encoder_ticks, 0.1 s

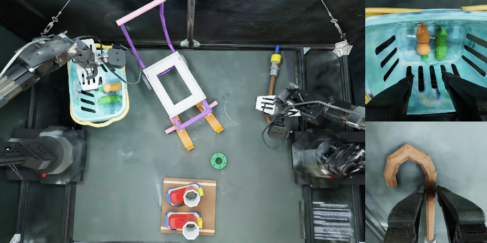R joints -45 -2 53 -4 38 -121, 180 -303 17, 4 -2 -100, 17 99 -1, 14. L joints 55 -4 25 0 69 45, 256 294 152, -1 -1 -100, -99 -16 1, 36. Camera 3 7 866, 15 2 -99, 1 -100 -1
1536,2020,2650,2004,2479,668,14,2676,1998,2334,2047,2834,2561,36

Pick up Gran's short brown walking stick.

1535,2014,2648,2008,2483,666,0,2673,1996,2332,2043,2834,2555,37
